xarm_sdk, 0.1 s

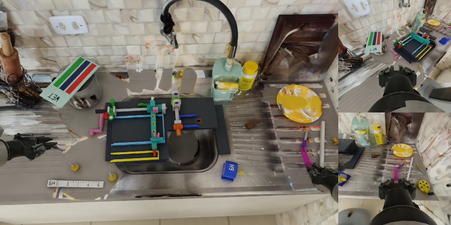R 387 -567 52, 64 -3 -77, 1 -100 4, 18. L 468 305 159, 48 -38 -79, -64 -77 -1, 22. Camera 126 -62 952, 48 -2 -88, -4 -100 0
right.set_servo_cartesian([387.2, -567.1, 51.7, 176.9, -39.6, 2.6])
right.set_gripper_position(146)
left.set_servo_cartesian([468.0, 305.0, 158.9, -179.0, -37.6, -40.4])
left.set_gripper_position(182)

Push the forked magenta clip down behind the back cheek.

right.set_servo_cartesian([414.6, -524.2, 77.2, 164.5, -37.9, 22.9])
right.set_gripper_position(0)
left.set_servo_cartesian([467.9, 304.9, 158.9, -178.9, -37.5, -40.4])
left.set_gripper_position(178)
